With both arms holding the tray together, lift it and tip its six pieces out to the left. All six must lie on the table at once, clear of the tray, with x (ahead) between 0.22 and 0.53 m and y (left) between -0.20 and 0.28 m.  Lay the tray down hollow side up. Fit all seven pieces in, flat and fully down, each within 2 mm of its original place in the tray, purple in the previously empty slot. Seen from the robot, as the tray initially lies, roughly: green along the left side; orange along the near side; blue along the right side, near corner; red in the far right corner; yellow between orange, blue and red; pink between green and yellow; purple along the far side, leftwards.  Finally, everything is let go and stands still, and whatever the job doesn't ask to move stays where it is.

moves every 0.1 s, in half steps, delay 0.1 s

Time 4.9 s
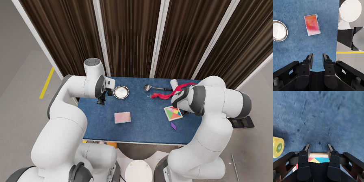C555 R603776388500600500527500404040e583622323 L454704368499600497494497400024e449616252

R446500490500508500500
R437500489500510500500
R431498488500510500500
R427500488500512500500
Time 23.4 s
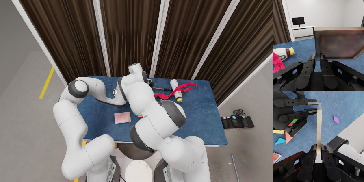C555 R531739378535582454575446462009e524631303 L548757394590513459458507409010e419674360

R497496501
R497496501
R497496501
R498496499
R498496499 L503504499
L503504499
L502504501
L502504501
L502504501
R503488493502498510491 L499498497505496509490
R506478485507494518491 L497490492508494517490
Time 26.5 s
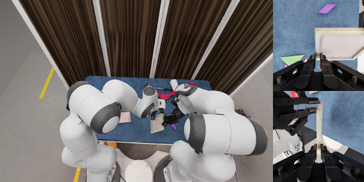C555 R555742345436569466573568499009e572610291 L539755366516599499497500400010e467615314

R520552500499488534491 L493534486499486539490
R524574506501482539491 L493548486497480547490
R520576509498486540491 L493550491497484542490
R522554514500494526491 L506536501499490523490
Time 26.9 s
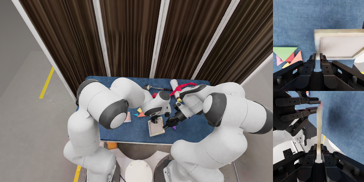C555 R558754344424549458552585504009e593617310 L537763363486599498508499400010e473618319

R507512514503496503517e508516523 L500508504499494506490
R494496508503496499517e481494505 L489496500499496506490
R516488513504500495516 L497500497
R541484522507502490508 L493500497
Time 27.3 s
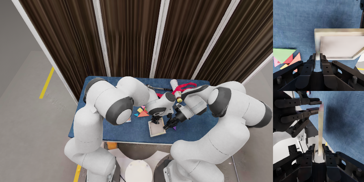C555 R559758345422544455546589506022e602623318 L538766364480598498511500401010e477622324

R575466538510502481500 L492502499497498507490
R586452548515502476500 L494504499497498512490
R592444561517504475524 L504508502497500523490
R587444561516504477524 L506512501498500530490
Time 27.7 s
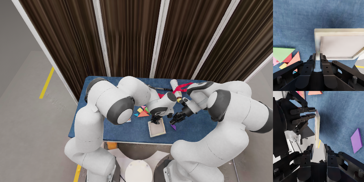C555 R573751354428557461558581512028e597618311 L538766363474596496512499401010e479624325

R582444568517506475520 L507514503497500533490
R576442572517508475513 L507516505497500532490
R571438574517508475500 L502516505497500533490
R567438577518508477500 L506520501497500532490
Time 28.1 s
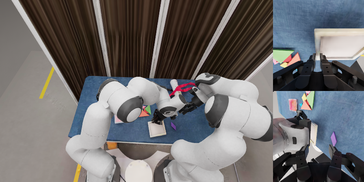C555 R588740367437572471570569518050e592614304 L539769363456589494512499401010e487631330

R572440576519510476500 L505516504497498527490
R573442574519510476500 L501512507498498521490
R572440576519510476500 L499510506498500514490
R571440578519510476500 L498508504500500511490
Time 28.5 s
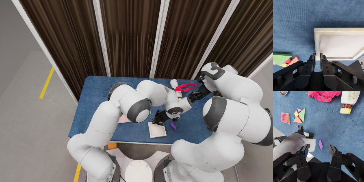C555 R602727384449585485582553522050e588612301 L540772363439579492512499401010e497641334

R564448564516508477500 L498506504
R557454555513508479500 L497504503
R538470538510506487500 L497504503
R530480526508504491500 L497504501
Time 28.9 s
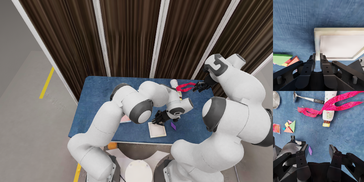C555 R614715399463593499591537521050e588612300 L541773363436576491512499401010e499644334

R518494510504502495500 L497504501
R511496505 L497504501
R508498501 L497504501
R508496501
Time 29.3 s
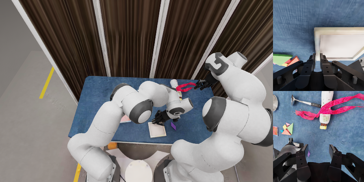C555 R616714401465594502591534521050e588612300 L540773364436576491513499401010e499644334

R508496501
R508496501
R506498501
R504500500
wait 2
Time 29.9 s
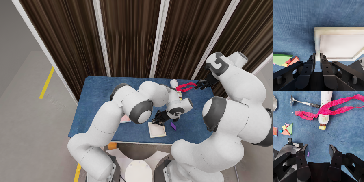C555 R617713402465594502592534521050e588612300 L540773364436576491513499401010e499644334

hold
hold
L498502499500502500514
L498502499500502500513
L498502499500500500513
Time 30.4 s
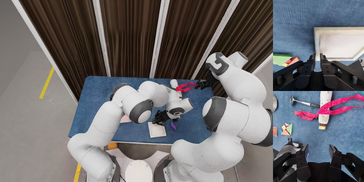C555 R617713402465594502592533521050e588612300 L540773364436576492512500401014e499644334

L499500497500498500506
L499476497
L499452497
L475424513498504488500
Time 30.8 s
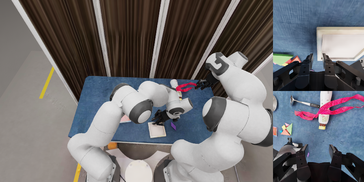C555 R617713402465594502592533521050e588612300 L540772364436577492512500401024e497642333

L450412531499508478500
L417448547499510467500
L407484554499514462500
L411510551498514458500
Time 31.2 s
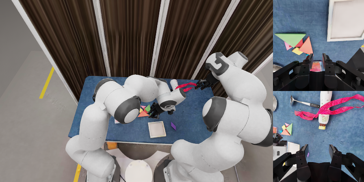C555 R617713402465594502592533521050e588612300 L529758373451587496505498400024e482626327

L409504555500514459500
L411496556499514461500
L412500554499514461500
L428502547500514465500
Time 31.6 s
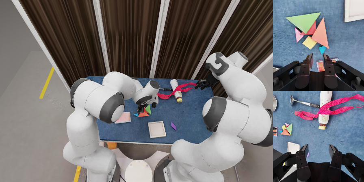C555 R617713402465594502592533521050e588612300 L510760385479598499494498400024e467618322

L435500540500512470500
L464496524498508480500
L479496515497504486500
L494496504
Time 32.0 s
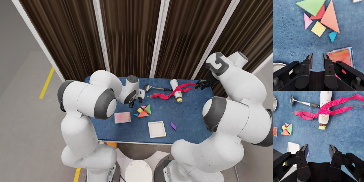C555 R617713402465594502592533521050e588612300 L498761393499600500487500401024e459616321

hold
L503496497
L503496499
hold
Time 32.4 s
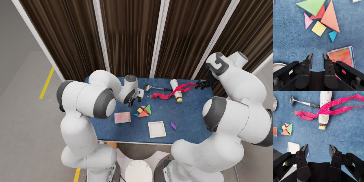C555 R617713402465594502592533521050e588612300 L498760394500600500486500401024e459616321

hold
hold
hold
L510502496500486500476
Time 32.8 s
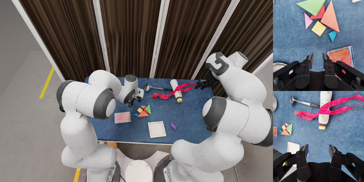C555 R617713402465594502592533521050e588612300 L497760394500600500486500401024e459616321

L520504493500472500476
L539510486502450501479
L550516484502432501488
L555520482502428501500
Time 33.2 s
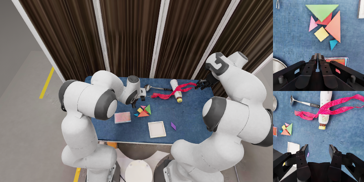C555 R617713402465594502592533521050e588612300 L503761391500600500517500401002e461617321

L554520486499426502500
L541530489502438501500
L535542493502452501500
L517544496502474501499
